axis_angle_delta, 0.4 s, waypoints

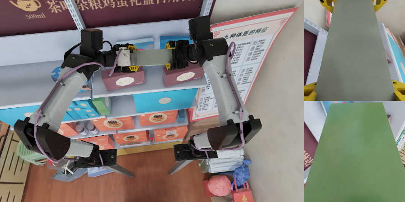R 328 -128 591, 53 53 -66, -78 0 -63, 52. L 325 7 595, 33 -85 -41, -78 0 -63, 54. Camera -141 -37 1093, 47 -2 -88, -7 -100 -2

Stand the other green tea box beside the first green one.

right position: -0.1 0.0 0.2; rotation: -0.37 0.90 -0.23 0.1; gripper: 1.2
left position: 0.0 0.0 0.0; gripper: 9.2
